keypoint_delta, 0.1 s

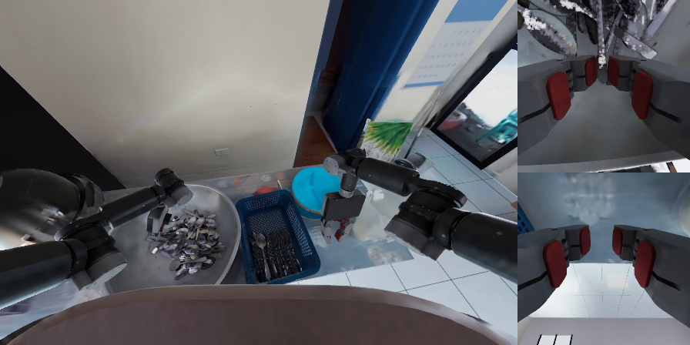R 331 806 272, 4 95 -31, 99 0 13, 38. L -485 829 306, -42 90 -12, -1 -14 -99, 23. Base. Head 0 50. Camera 873, 0 77 63, 100 0 0

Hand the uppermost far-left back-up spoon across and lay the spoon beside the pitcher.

R500500500505500500496500499 L500500500500499492500501508 B500500500
